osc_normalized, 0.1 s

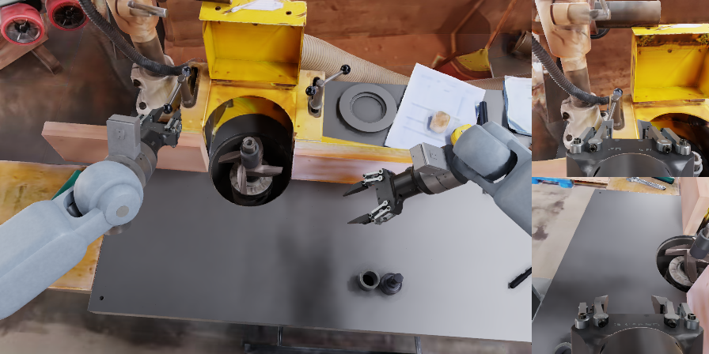R 471 -108 182, -10 64 -77, 99 16 0, 60. L 616 272 291, 84 -8 -54, -10 -100 -1, 34. Camera 133 45 1064, 41 3 -91, 7 -100 0

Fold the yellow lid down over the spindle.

[0.000, 0.000, 0.000, 0.000, 0.000, 0.000, -0.16, 0.156, -0.063, 0.054, -0.013, -0.023, 0.027, 0.34]
